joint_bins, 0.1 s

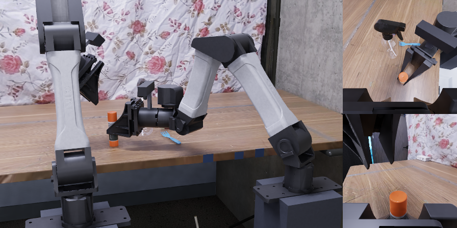R joints 31 129 58 70 -29 -1, 421 104 46, 49 87 -2, 87 -49 0, 24. L joints 0 114 105 -69 43 72, 412 161 147, 16 -69 -71, -98 -22 0, 46. Camera -797 310 430, 92 -29 -26, -30 -95 0

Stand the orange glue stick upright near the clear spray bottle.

128 127 128 126 128 128 0 126 128 123 134 125 122 155
